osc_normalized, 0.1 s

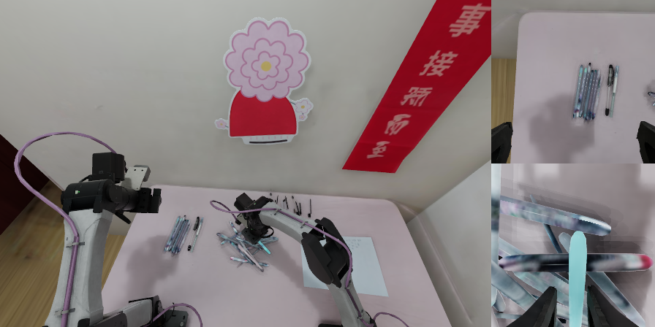R 305 6 23, 0 1 -100, 76 -65 0, 21. L 276 361 312, 48 3 -88, 4 -100 -1, 90. Camera -45 42 896, 65 3 -76, 7 -100 3

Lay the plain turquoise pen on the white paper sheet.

[0.000, 0.000, 0.000, -0.004, -0.003, 0.002, 0.77, 0.000, 0.000, 0.000, 0.000, 0.000, 0.000, -1.00]
